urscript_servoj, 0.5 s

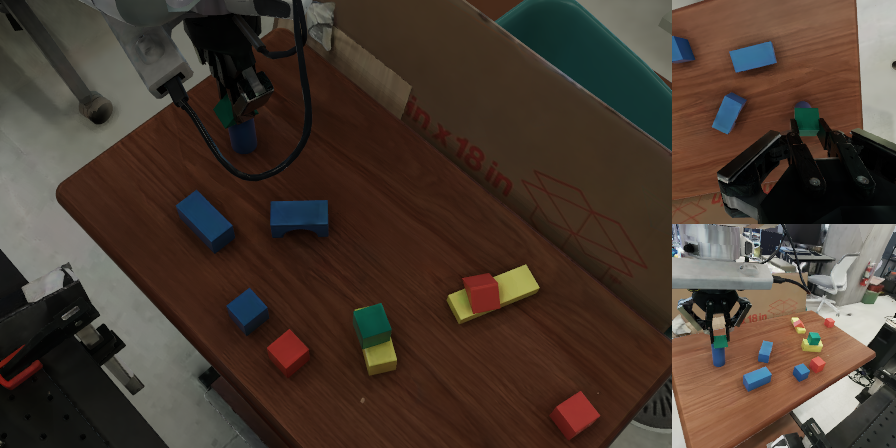R joints 28 37 -9 -106 7 141 26, 597 222 88, -2 -1 -100, 16 99 -2, 29. Camera 328 -243 792, 31 36 -88, 75 -66 0
servoj([0.4965, 0.6522, -0.1511, -1.8420, 0.1153, 2.4653, 0.4552])
rq_move(171)

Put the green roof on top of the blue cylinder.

servoj([0.4890, 0.6744, -0.1418, -1.8388, 0.1269, 2.5056, 0.4456])
rq_move(255)
